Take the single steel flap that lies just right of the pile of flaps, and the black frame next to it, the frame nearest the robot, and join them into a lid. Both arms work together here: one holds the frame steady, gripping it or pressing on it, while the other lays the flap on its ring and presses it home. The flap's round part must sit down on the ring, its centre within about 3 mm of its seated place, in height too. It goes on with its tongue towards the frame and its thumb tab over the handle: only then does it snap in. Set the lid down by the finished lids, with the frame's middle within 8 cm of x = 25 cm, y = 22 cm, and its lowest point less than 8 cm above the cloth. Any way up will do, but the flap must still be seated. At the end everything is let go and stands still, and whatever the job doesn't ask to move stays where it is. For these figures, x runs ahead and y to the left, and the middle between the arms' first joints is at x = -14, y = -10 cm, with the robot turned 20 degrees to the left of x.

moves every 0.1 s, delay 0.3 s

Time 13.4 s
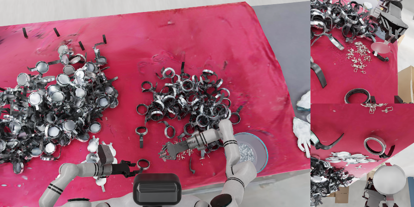C565 R510790315410532469534505406011e586750289 L481805301575566512546461420039e393746248

R506507502504496488490 L500509492493494515500
R505506502504496489490 L503508492493493515500
R505507502504497489490 L504507493494493515500
R503503502503498494490 L504503496498497508500
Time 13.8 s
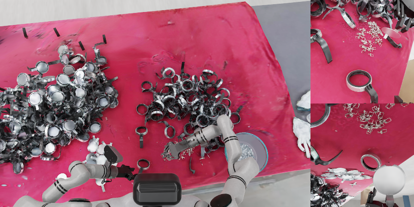C565 R513794315418546467539504408011e587747291 L480808298559580510562462431039e392746255

R503503503503498493490 L504501498498497508500
R504506502503497490490 L501504496494491513500
R503505503504496489490 L505502497495492514500
R504506502504496489490 L505503497496492514500
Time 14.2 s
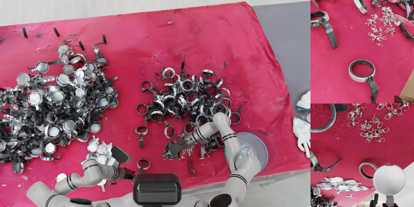C565 R514796316426558466543503410011e588745293 L481811295543590507575469441039e400751268

R503503502503498494490 L505503497496492515500
R502501502 L505503497496492515500
R502500502 L506503498497491515500
R501500501 L506503498498490515500
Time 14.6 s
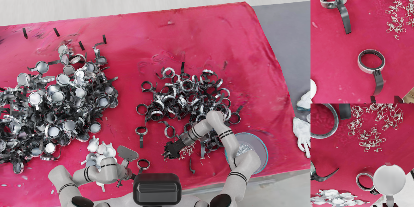C565 R515798316436569466548500412011e588742296 L481813294522597504588481457039e416755282

L505501498499496508500e524490517
L504500498e503490512
L498500502
hold
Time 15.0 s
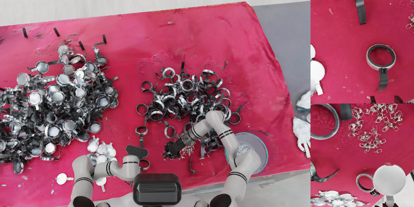C565 R515798316437570466548500412011e588742296 L482814293502600500596498471039e434755291

hold
hold
hold
L501511501501500500500
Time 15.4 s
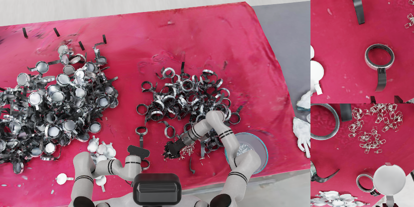C565 R515798316437570466548500412011e588742296 L482814293501600501596499470039e434753293

L502522502502500500500
L501526502502499500500
L501526502502498499500e491499499
L500521501502499499500e492497502
L498515504503499500500
L500511503503499500500
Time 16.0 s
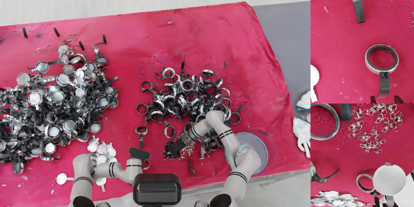C565 R515798316437570466548500412011e588742296 L483823293501600503596500471039e432755292

L501508501
L501504500501499499460
L500501500501499499460
L500500500500500500474e500497503
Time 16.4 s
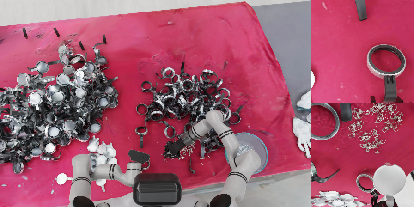C565 R515798316437570466548500412011e588742296 L483829294501600507596501471039e430754291

L500500500500500500484e501497504
L500500500500500500483
L500500500500500500483
R489502499 L500493501
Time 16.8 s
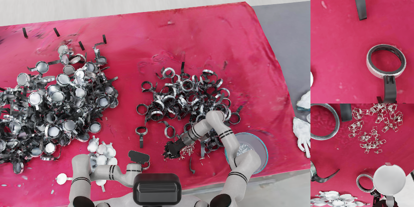C565 R515798316437570466548500412011e588742296 L483829294502600507596500472017e430754291

R479503497 L499487502
R472505495 L498487509500507500490
R472508495 L495489515500515501490
R473511495 L494494519500516500490
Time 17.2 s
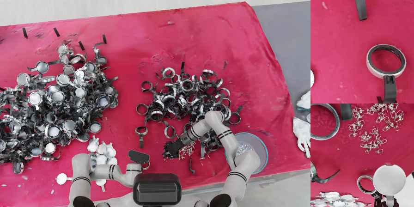C565 R513799316437570467547500412011e587742296 L483827294502600507596500472017e430753292

R474512495 L494498520500516500490
R475514496 L493501519500516501490
R478513496 L496502515500514500490
R485509497 L498501510500508500490
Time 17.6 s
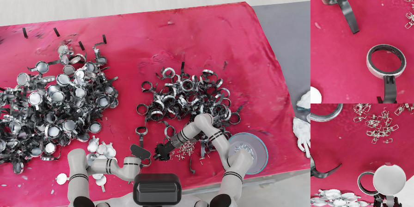C565 R502803314437570467547500412011e581745297 L481824300503600506587501452017e427749296

R488507498 L498501506499510500490
R488508498 L499502504499514500490
R491505498 L499502504500509500490
R494503498 L499502503500510500490
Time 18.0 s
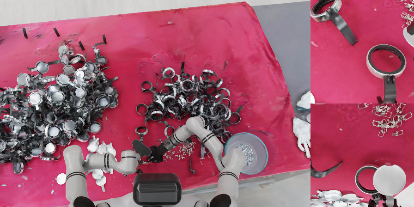C565 R495808313437570467547500412011e576748297 L479825305503600505576501435017e424744299

R495503499 L499503504499515500490
R494504499 L499504504499516501490
R494504499 L499504504500516501490
R494503498500499500490 L500504503500510500490
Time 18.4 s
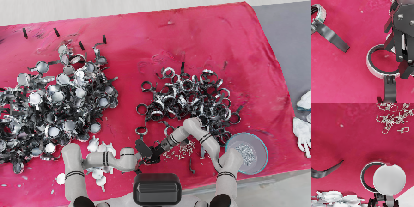C565 R492810313437570467547500412011e574749297 L479826306504600504563500422017e423742300

R494503498 L499505503
R494503499 L500503501
R494504499
R496502499
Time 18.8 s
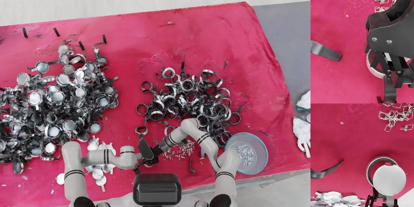C565 R490811312437570466547500412011e572749298 L478828308504600502547500412017e423740301

R498501499
hold
hold
R497502499
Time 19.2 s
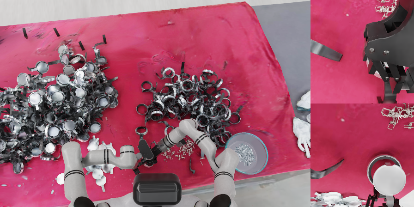C565 R488812312437570466547500412011e570749298 L478828308504600502547500412017e423740301

R496504499499499500490
R497503499
R496503498
R496504498499499502490
R498505499
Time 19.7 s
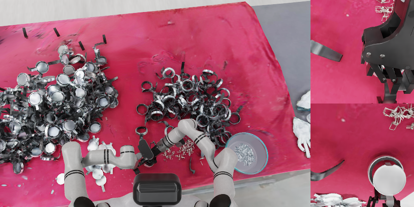C565 R488814312438570466548499412011e569749298 L478828308504600503548500412017e423740301

R500504500
hold
hold
R498499500
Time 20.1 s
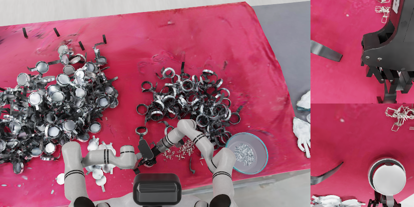C565 R488816312437569464549499413011e568750298 L478828308504600502548500412017e423740301

R498499500
hold
hold
hold
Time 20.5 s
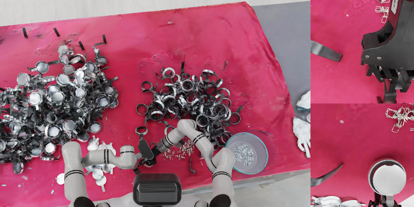C565 R487816312437569464549499413011e568750298 L478828308504600502548500412017e423740301

R501500501
R501500501501501500490
R501501500
R501504499
R500505499
R499506498
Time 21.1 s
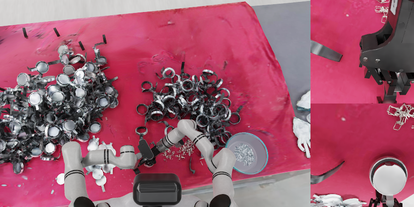C565 R487816312436569465548500412011e568750298 L478828308504600502548500412017e423740301

R499506498499500500490
R499506497
R499504498
R500503498
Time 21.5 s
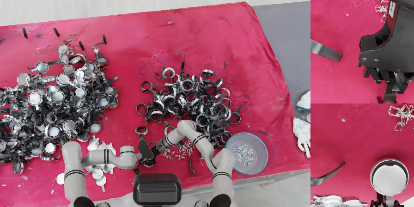C565 R486817312436569466548500412011e568750297 L478829307504600502548500412017e423740301

R501503499
R501503499
R501503499
R501503499
R501503499
R501503499
R501503499
R501502499
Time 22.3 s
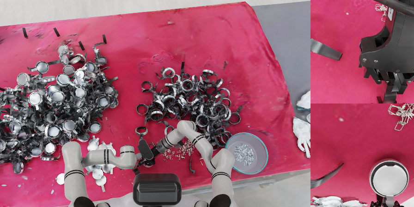C565 R486818312435568465547500412011e567751297 L478829307503600502548500412017e423740301

R501502499
R501502498
R501502498
R501502499
R501501499
R501501499
R501501499
R501501499
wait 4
R502497500498499502490
R503494502496498503490
R502493501496499502490
R500493500 L496501499
